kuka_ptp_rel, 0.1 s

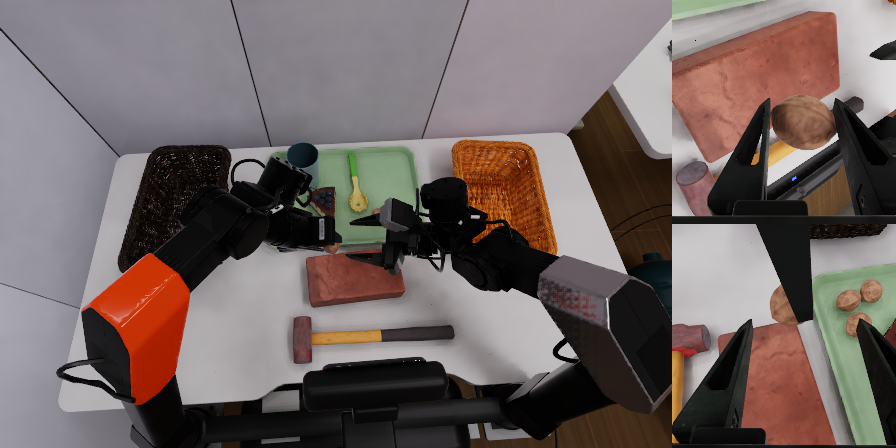R joints 31 102 -59 -12 45 -25, 293 -22 170, 18 94 -30, 98 -19 0, 60. L joints -36 112 -104 49 -21 -38, 295 26 158, 13 -58 -80, -15 -81 57, 36. Camera 50 29 766, 42 -3 -91, -7 -100 0

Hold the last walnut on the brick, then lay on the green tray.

R: PTP_REL {A1 1.76, A2 1.33, A3 -0.26, A4 -2.05, A5 -1.46, A6 1.16}
R: GRIP(60.3)
L: GRIP(0.0)
